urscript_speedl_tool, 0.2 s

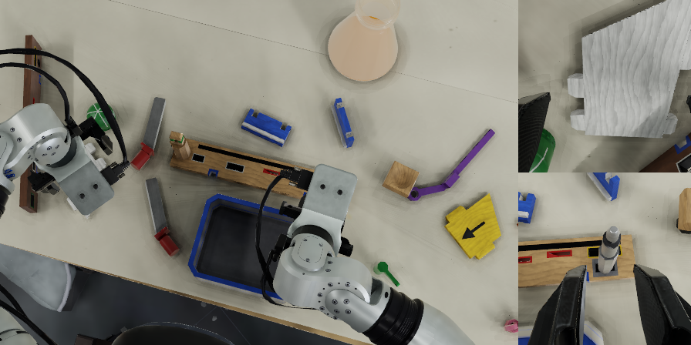R 86 837 185, 24 71 66, 94 -1 -33, 27. L -250 895 241, 0 100 0, -79 0 -61, 81. Camera 918, 0 97 25, 100 0 0

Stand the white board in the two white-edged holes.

speedl(in_tool([0.000, 0.000, 0.000, 0.00, 0.00, 0.00]), a=5) # right
rq_move(172) # right
speedl(in_tool([-0.002, 0.001, 0.016, 0.00, 0.00, 0.00]), a=5) # left
rq_move(4) # left
